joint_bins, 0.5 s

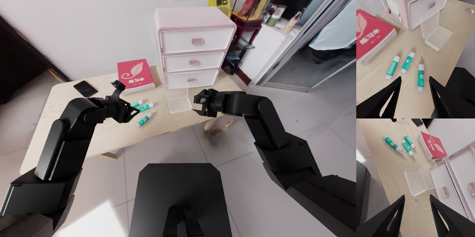R joints -19 25 22 -115 -17 53 53, 497 -62 132, 50 62 -60, 82 -13 55, 54. L joints 1 -32 -1 120 42 -15 -72, 480 220 119, 58 -39 -72, -57 -82 -1, 59. Torso joints 160. Base. Camera 217 23 483, 50 -1 -87, -1 -100 1

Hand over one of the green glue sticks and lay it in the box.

115 108 150 135 184 140 92 140 119 122 120 128 129 126 135 153 128 128 128 128
